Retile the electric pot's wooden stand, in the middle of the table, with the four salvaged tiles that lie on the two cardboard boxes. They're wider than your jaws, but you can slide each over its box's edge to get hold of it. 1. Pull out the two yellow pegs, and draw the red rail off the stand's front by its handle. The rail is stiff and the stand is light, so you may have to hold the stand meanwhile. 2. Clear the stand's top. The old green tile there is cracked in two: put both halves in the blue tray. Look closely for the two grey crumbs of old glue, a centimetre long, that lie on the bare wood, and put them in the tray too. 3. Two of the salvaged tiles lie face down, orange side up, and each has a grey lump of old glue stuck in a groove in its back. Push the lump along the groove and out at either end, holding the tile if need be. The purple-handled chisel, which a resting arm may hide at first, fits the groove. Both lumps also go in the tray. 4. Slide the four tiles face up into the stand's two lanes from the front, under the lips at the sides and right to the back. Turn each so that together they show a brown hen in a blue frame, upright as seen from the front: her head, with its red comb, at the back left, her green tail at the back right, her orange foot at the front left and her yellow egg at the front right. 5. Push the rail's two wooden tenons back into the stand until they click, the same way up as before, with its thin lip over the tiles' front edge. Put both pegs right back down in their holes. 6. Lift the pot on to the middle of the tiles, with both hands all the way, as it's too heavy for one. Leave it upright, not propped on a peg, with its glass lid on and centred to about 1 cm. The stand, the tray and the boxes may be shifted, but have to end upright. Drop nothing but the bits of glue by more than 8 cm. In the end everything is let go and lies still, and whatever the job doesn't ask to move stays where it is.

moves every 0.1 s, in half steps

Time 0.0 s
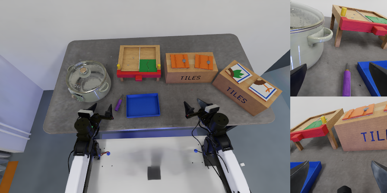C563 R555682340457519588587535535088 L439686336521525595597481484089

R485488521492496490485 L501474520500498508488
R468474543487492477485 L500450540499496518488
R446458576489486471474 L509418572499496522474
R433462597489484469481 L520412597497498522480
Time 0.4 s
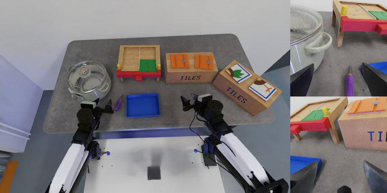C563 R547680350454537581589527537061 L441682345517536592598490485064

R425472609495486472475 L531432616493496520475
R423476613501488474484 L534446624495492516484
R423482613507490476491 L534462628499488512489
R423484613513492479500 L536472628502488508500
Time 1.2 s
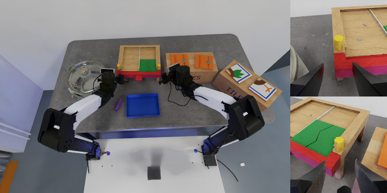C563 R521677386456545578588502548039 L453678383503545589600502495041

R481500529506500496500 L508486538504494496500
R491500512 L503484520506496496500
R498498504 L501484512506498498500
L502486510
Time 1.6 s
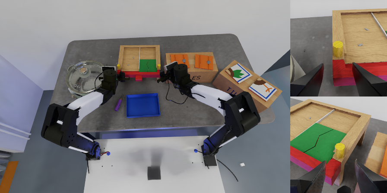C563 R519677388457544579588500548039 L454678386502544590600502497041

L502488508
L502488508
L502488508
L500492506
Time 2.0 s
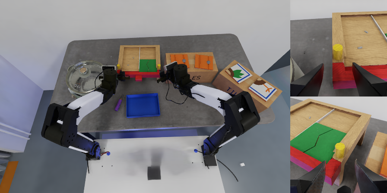C563 R519677388457544579588500548039 L454677387502543590600501497041

L500496502
hold
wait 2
R493506516 L501502518
R487512529 L501506532
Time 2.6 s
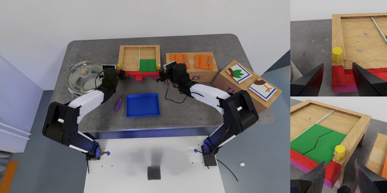C563 R518678390457544579588500548039 L454677389501543590600501498041

R491510522 L499506526502500498500
R493508518 L501506522
R491506520 L503504522
R491510520 L501506522
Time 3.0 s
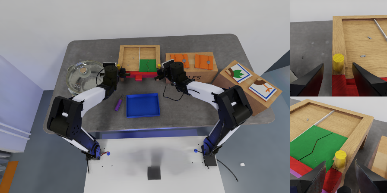C563 R516680394457544579588500548039 L454678394501542591600500499041

R495508514 L501506514
R495504512 L501506512
R493504512 L501506514
R493506512 L501506514
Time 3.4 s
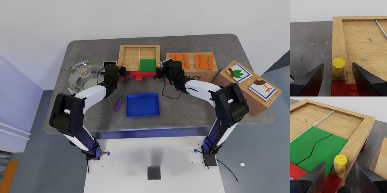C563 R514681397457544579588500548039 L454679396501542591600500499041

R495508512 L501508514
R496506510 L502506510
R498504504 L500504506
hold
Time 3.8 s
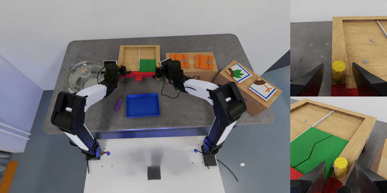C563 R514681398457544579588500548039 L454680398501542591600500499041

R502502500500500502460 L502502500500502500460
R502502500500500502460 L502502500500502500460
R502504500500498502476 L502504500500502502475
R502506498498500500483 L500504500500502502485
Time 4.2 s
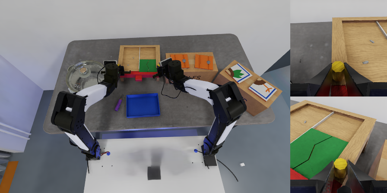C563 R514681398457543579588500548017 L454680398502542591600500498017

R500504498498500500483 L500504498498500500485
R502504498498500500483 L500504498498500500485
R502504500
R500504498
R500504498
R500504498
R500504498
R502504498
R502504500
hold
R500504498
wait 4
R500498498 L500496498
R502492498 L500490498
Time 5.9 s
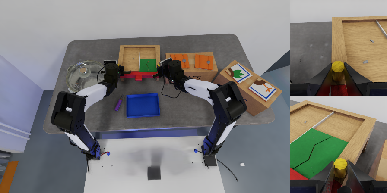C563 R514681398456543579588501548017 L454680398502542591600500498017

R502484498498500498490 L500482498
R500476498 L500476500498500500490
R500466500 L498466502
R502456504 L496456502
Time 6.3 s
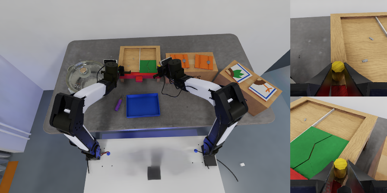C563 R514681397457548577587501549017 L455680397503547588600500496017

R500442506506502502490 L494440506508496500490
R498430508510502504490 L494426510512496501490
R499424512512502505490 L492422510514496501490
R499412516516502507490 L494434508508496500490
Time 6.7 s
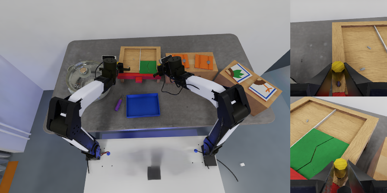C563 R514676396457551575587501549017 L455671396503548588600500496017

R502420510510504504490 L496446494500500502490
R504440504504504500490 L499454482492502502490
R509462468488500491490 L503482444478510503490
R515480437477498485490 L508506412464516504490
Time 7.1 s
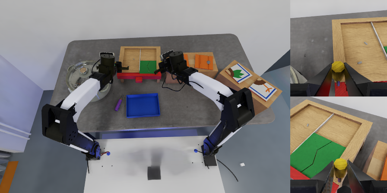C563 R516670392460558571588501548017 L454667388505558581600501493017

R516504409469490473490 L509532390453522510490
R519526397466484462490 L505546384451524514490
R521548393464474452490 L497554388453526518490
R523556397466468450490 L493562390453526522490
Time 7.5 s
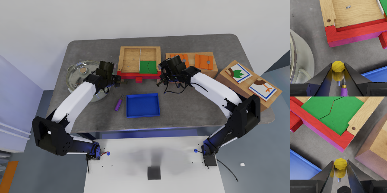C563 R520677374470580552582494557017 L454675368509580559598504480017

R523562403466464448490 L483568393451528526490
R522566407466462448490 L475568397451528530490
R522570407464460450490 L464568402450530532490
R524570409462460450490 L458570406448532534490
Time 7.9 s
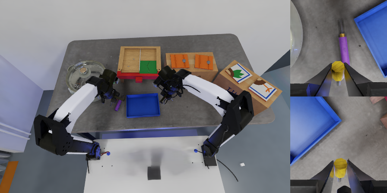C563 R526694350496598519559487580017 L449691344499598521590511458017

R520568413462458454490 L452572420446534532490
R516566417462458456490 L447574431443532527490
R509560436470464467490 L456572454453526516490
R504560452475470477490 L465568472462520508490
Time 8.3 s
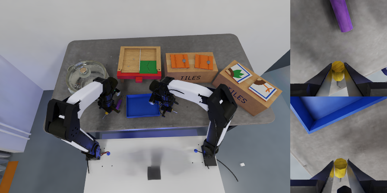C563 R530707335522597495535497593017 L440705331485598486580504440017

R501552480488482489490 L480558489480512503490
R498548494496492498490 L492552498494506502490
R492534506 L500536506
R492524508502498502490 L502526510504502500490
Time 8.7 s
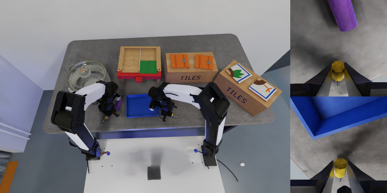C563 R532715331527596491531501595017 L438714329483596479579500438017

R492510508 L502512510
R492502508 L502504510
R492498508504498504519 L502502510504504500520
R492500508504498504519 L502502510504504498520
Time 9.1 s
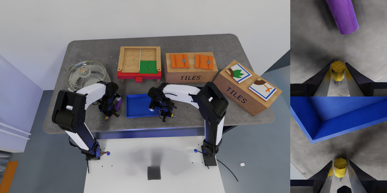C563 R532716331528596490530501595027 L438715329483596479578500438027

R492500508504498504514 L500502510504502498516
R490498510504498504500 L500502508
R492498506 L500500506
R494498504
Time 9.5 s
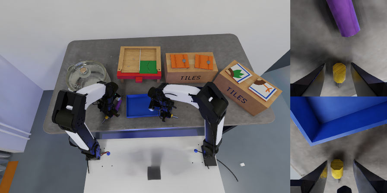C563 R531717332527596491530500595035 L438715329483596480578501437036

R496498504
R498498502
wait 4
R496472506504504498500 L508474500498496500500
R491446512508508496500 L514448499496492498500
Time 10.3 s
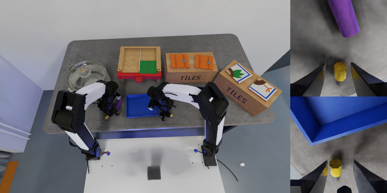C563 R530713333526596494530498595035 L439712331484597481578501438036

R464426534528520503508 L520432505501468486500
R443422553546530510508 L524428509505446476500
R425430567559542521513 L523430519509430470493
R423440570563552527510 L523434523509426468493
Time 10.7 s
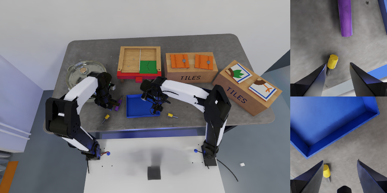C563 R518699343518597518548475584048 L442699335504599485594491467032

R421452572560558535513 L526432539510426462491
R421456570558560539509 L529426555512430461494
R425462569554560543509 L532422580518444459489
R425466565550560544505 L534420598524456461492
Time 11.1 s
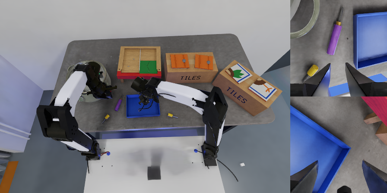C563 R503691356508588548580466550062 L447684347531595503595469504019

R427466563548558548500 L539432614530478467489
R429466561546558552500 L542444622535494474492
R439472555540552550500 L548460626545516484492
R448476552536546548500 L554466629552528492500
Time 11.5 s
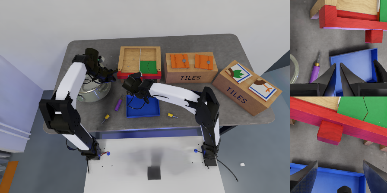C563 R490685366502573568598485514063 L455675370544586525589456495004

R460484540526536537500 L564478629560540505495
R468488533521526529500 L568484627564546511500
R483496519511516515500 L571494617565546519500
R494500510506508506500 L569502611567542523500
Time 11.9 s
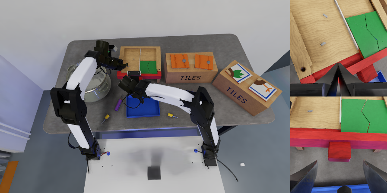C563 R485683371501566575600500499063 L467673392548576543585471456000

R500504506 L566510595559536523500
R502504504 L558518583551528522500
R500504504 L545522560537520518500
R500504504 L538522546527514513500
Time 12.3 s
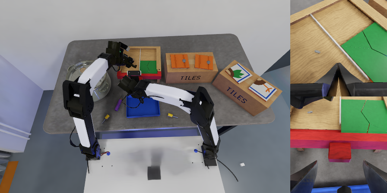C563 R485683371501566575600500499063 L477678404548569554578496437000

R500504504 L521512527516506507500
L509504514508502502500
L504500508
L504502506
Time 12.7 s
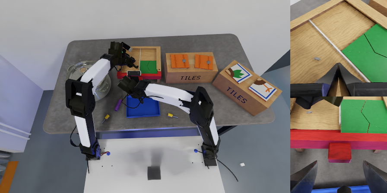C563 R485683371501566576600500498063 L479679406547568556576500436000

L504502506
L504502506
L504502504
hold
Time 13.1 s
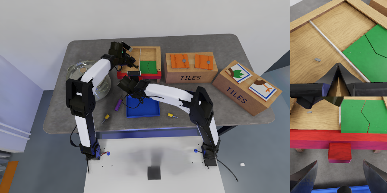C563 R485683371501565576600500498063 L479679407547567557576501436000

hold
hold
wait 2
R501512512 L500512502
R501524524 L502526502
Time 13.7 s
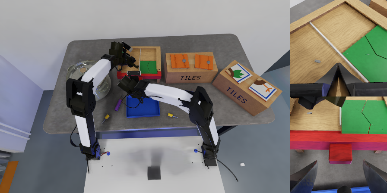C563 R484684373501565576600501498063 L479680407548567557576501435000

R499530528 L500536500
R499528524 L500534498
R497522516 L500522500
R496516510 L500514500
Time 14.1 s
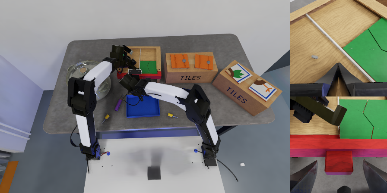C563 R485688378503565576600500496063 L480684407548567557576501435000

R498514510 L500512498
R498516510 L500514498
R496516508 L500514498
R496510502 L500518498
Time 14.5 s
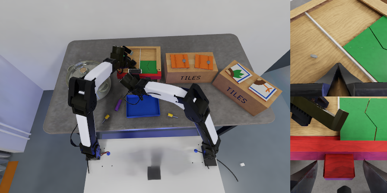C563 R485690380503565576600500497063 L480686407548567557576501435000

R496504500 L498520498
R496502498 L498520496
R496502498500498500460 L498520494
R496502498500498500460 L496520492
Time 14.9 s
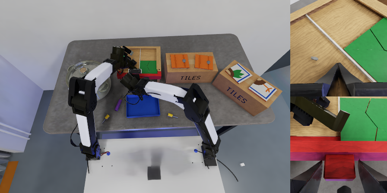C563 R485691380502565576600500497044 L480686408548565559576502435000

R498502498498498500460 L496520492494500502500
R500504496498498500460 L496520492494500502500
R500504496498498500460 L496520492494500502500
R500504498498498500460 L496518492494500502500
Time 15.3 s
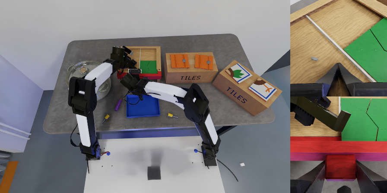C563 R485691380502565576600501497040 L480686408549564559576502435000

R498502498 L496518492494500502500
R500502498 L496516492494500502500
R500502498 L496514492
L496514494
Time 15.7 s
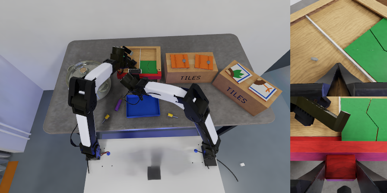C563 R485691380502565576600501497040 L480686408549564559576502435000

L496514494
L496514494
L496512494
L496512494
L496512494
L496512494
L496512494
L496512494
L496512494
L498512494
R498502492 L498512494
R499502486 L496512494
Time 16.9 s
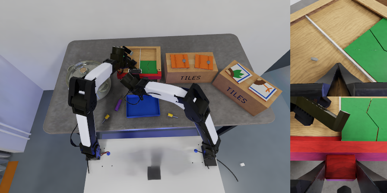C563 R485691380501565576600501497040 L480686408549564559576502435000

R499502480 L496512494
R499502474 L496512494
R496502462 L496512496
R494502450 L494512498
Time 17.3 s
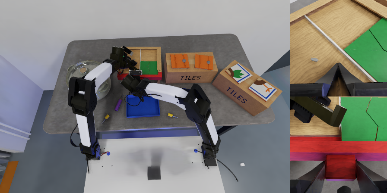C563 R485691377501565576600501497040 L481686407551564557575500434000

R493502446 L492512500498496504500
R494500456 L492512500498496504500
R497498472 L492512500498496504500
R497496482 L492512500498496504500
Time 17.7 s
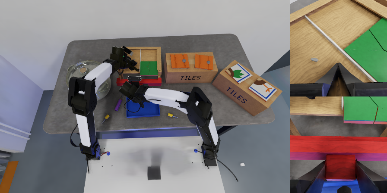C563 R485693368501568573600499500040 L481686407551564558575500434000

R498490490 L492512500498496504500
R498476498510506504490 L492512500498496504500
R496474496512506505490 L492512500498496504500
R498474498512506505490 L492512500498496504500
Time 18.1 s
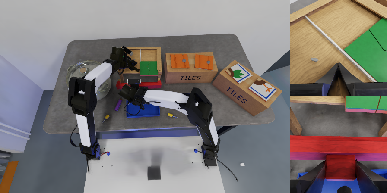C563 R485695364501569572600498501040 L481686407551564558575500434000

R500474498512506505490 L492512500498496506500
R500472504514506505490 L492512500498496506500
R500472510514506505490 L492512500498496506500
R499472514514506505490 L492512500498496504500
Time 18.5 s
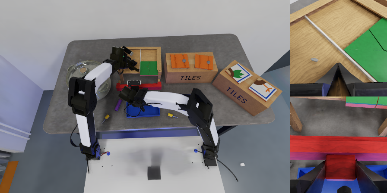C563 R485695363501570572600498501040 L481686407551564558575501434000

R499470516514508505490 L492512500498496504500
R497470516514508505490 L492512500498496504500
R497470516514506505490 L492512500496496504500
R497478512510504504490 L492512500496496504500
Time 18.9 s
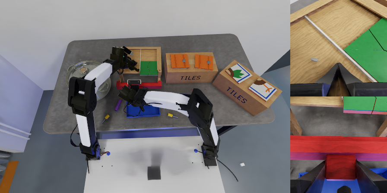C563 R485692364502567574600499499040 L481686407551564558575500434000

R498486506506502502490 L492512500498496504500
R498492504 L492512500498496504500
R498496502 L492512500498496504500
L492512500498496504500
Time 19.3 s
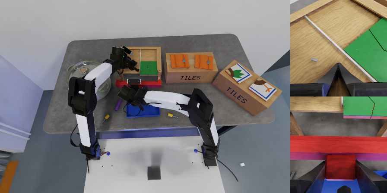C563 R484691365502565576600500498040 L481686407551564558575501434000

L492512500498496504500
L492512500498496504500
L492512500496496504500
R526506491496502496490 L492494496494496506500
R553512480494504492490 L492478492492496506500
R587518470490512494490 L492462490494496506500
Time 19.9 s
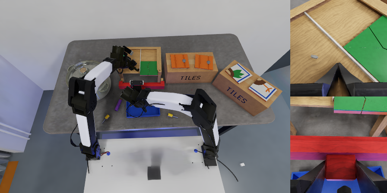C563 R491692362505567574600497496040 L480686406548568555575499434000

R610520467490518496490 L496442492
R624518464492524504490 L506426490504508500514
R628516464496528508490 L516412491510516498505
R628516468499532514490 L505424526514534497518
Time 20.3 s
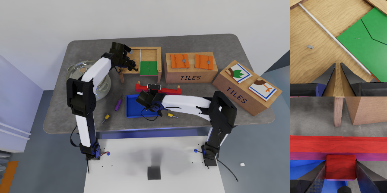C563 R514695355515570570598498481040 L479682402548575546572497431009

R628518470503534514490 L487448561514546497516
R629520472507536512490 L471480571514542497515
R629524476510536508490 L473492559514534497506
R623530478506532502490 L498470540518522493500
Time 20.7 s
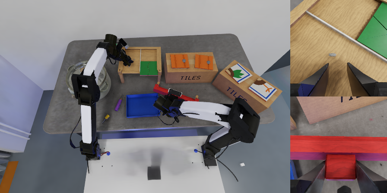C563 R536699350524569569593505463040 L473684411555576534557496418026

R617534481504530498490 L509458522518512493500
R595540486502524494490 L513452519520506493500
R573546489500518494490 L513452521520504493500
R540548494498510496490 L513452521518502493500
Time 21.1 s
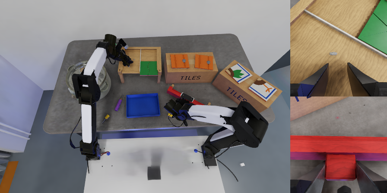C563 R556708348537567564585503448040 L473685412557575533554496416026

R520550495498504494490 L513450521518502493500
R508538494 L509458514516502495500
R510528494498500496490 L506474510510502496500
R508514496 L502490504
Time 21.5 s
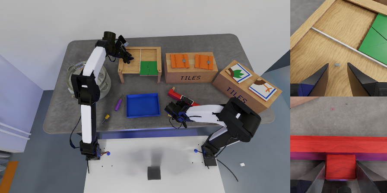C563 R557714347538567564585502447040 L474679414560571538553501415026

R508506496
R504504494498500498522
R504504494498500498522
R506506494496502498519
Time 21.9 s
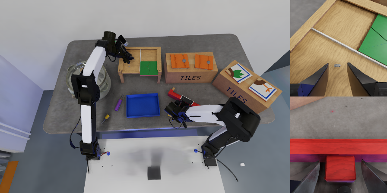C563 R558714348539565565585502447059 L474679414560571538552501415026

R504508492
R504508494
R502506494
R500504496
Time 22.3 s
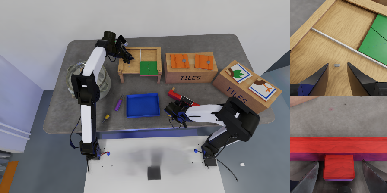C563 R558714347540566564584501446061 L474679414560571538552501415026

R500504498
hold
hold
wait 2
L508512506
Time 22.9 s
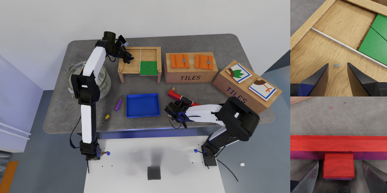C563 R558715347540567563585500447061 L474679414560571538552501415026

L515524513
L517534513
L514532511
L506524508
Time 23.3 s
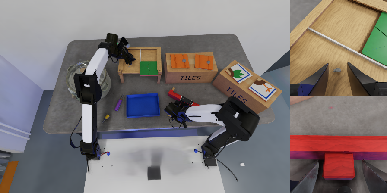C563 R558715347539567563585500447061 L477683416561570537552501414026

L502524504
L500518502
L500510502
L500506502498498502474
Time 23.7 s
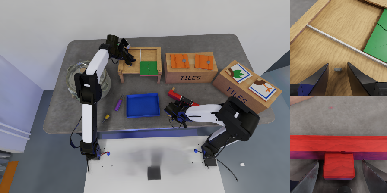C563 R558715347540567563585500447061 L477686416561570538552501414020

L500506502498498502474
L500506500498498502488
L500506500498498502493
L500506500498498502493
